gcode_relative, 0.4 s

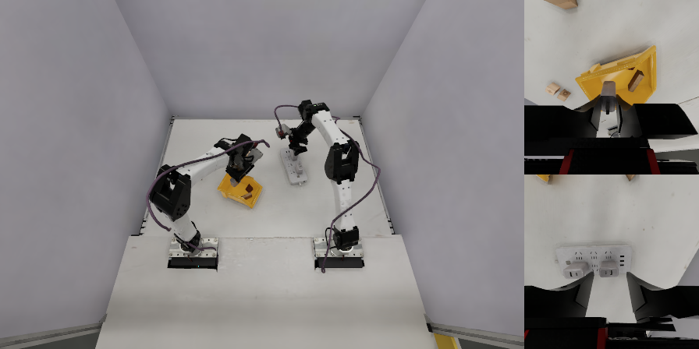R 456 -142 114, -6 49 -87, 98 21 6, 69. L 288 133 113, 25 -9 -97, -68 -72 -11, 29. Camera -184 18 974, 49 0 -87, 0 -100 0

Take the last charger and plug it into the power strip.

T1 G91 G1 X-10.5 Y6.9 Z14.2 A9.9 B0.2 C-2.2 S69.7
T2 G91 G1 X7.7 Y-12.6 Z23.9 A-6.8 B3.7 C1.0 S0.0
